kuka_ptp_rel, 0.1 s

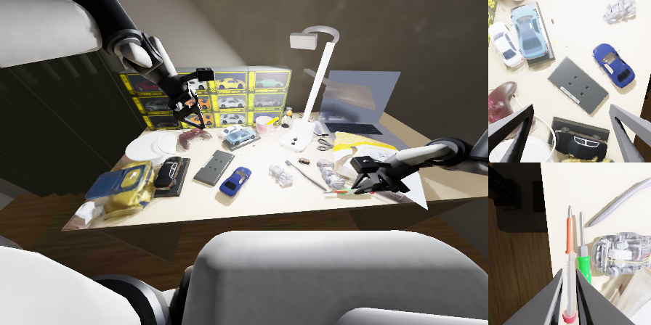R joints -69 110 -79 -130 15 0 -61, 298 -289 57, 1 34 -94, 100 0 1, 15. L joints -87 72 -64 -109 40 41 -68, 468 201 204, 12 -41 -91, -95 -31 1, 89. Torso joints 440. Base. Camera 65 61 419, 70 0 -72, 0 -100 0

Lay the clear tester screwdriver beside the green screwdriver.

R: PTP_REL {A1 1.20, A2 -0.76, A3 -0.50, A4 0.93, A5 -1.06, A6 -1.43, A7 0.81}
R: GRIP(0.0)
SET_base({forward 0.0, left 0.0, turn_left -0.04})
